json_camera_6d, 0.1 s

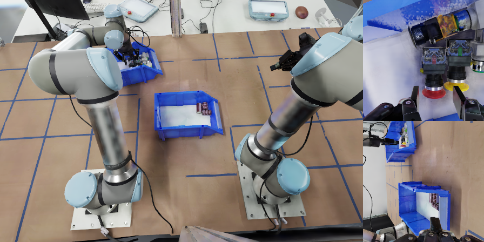R 412 -239 894, -86 28 44, 52 37 77, 0. L -293 -333 1139, 2 46 89, 100 -2 -1, 45. Camera 952, -2 -46 -89
{"right": {"position": [0.412, -0.239, 0.894], "rotation": [-0.056, -0.886, 0.461, 0.515, 0.369, 0.773], "gripper": 0.000}, "left": {"position": [-0.293, -0.333, 1.139], "rotation": [-0.012, -0.888, 0.460, 1.000, -0.017, -0.008], "gripper": 0.045}}

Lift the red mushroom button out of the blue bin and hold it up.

{"right": {"position": [0.412, -0.239, 0.894], "rotation": [-0.055, -0.886, 0.461, 0.515, 0.370, 0.773], "gripper": 0.000}, "left": {"position": [-0.292, -0.337, 1.151], "rotation": [-0.015, -0.890, 0.456, 1.000, -0.021, -0.007], "gripper": 0.046}}
